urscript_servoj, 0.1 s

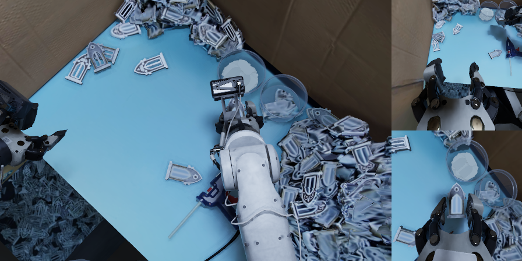R joints -54 -92 55 -69 -84 4 50, 561 20 67, 65 27 -71, 49 -86 12, 48. L joints 110 -81 -123 -133 51 -30 -61, 348 351 208, 77 -21 -60, -26 -97 0, 61. Camera 202 -20 1022, 28 11 -95, 37 -93 0
servoj([-0.9480, -1.6040, 0.9546, -1.2129, -1.4737, 0.0752, 0.8756]) # right
rq_move(152) # right
servoj([1.9224, -1.4061, -2.1452, -2.3213, 0.8931, -0.5307, -1.0701]) # left
rq_move(126) # left

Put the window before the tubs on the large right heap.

servoj([-0.9969, -1.5688, 0.9809, -1.3515, -1.5020, 0.1587, 0.9509]) # right
rq_move(244) # right
rq_move(127) # left
